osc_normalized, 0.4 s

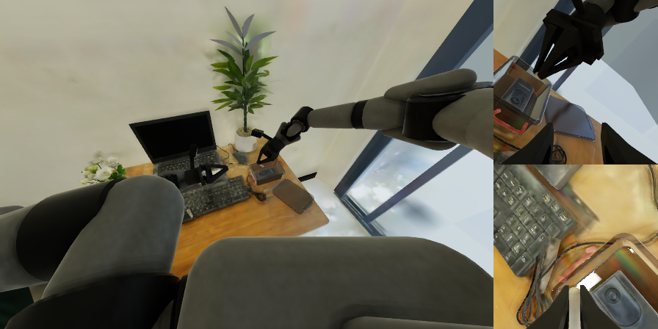R 518 1 117, -8 58 -81, 89 -33 -33, 7. L 434 141 166, 35 -94 -1, -72 -27 64, 33. Base. Camera 64 58 569, 70 0 -72, 0 -100 0

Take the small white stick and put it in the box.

[0.064, -0.131, -0.102, -0.416, -0.130, -0.037, 0.98, -0.036, 0.053, 0.011, 0.002, 0.003, 0.022, 0.22, 0.000, 0.000, 0.000]
